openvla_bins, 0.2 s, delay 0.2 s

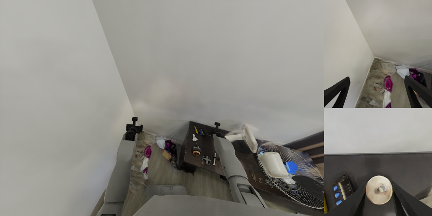R 532 237 965, 24 -4 97, 94 26 -22, 40. L -242 163 841, -10 -17 98, 99 11 12, 89. Base. Camera 958, 0 -66 -75

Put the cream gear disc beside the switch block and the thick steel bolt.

128 130 137 129 128 127 0 128 128 128 128 128 128 252 128 128 128
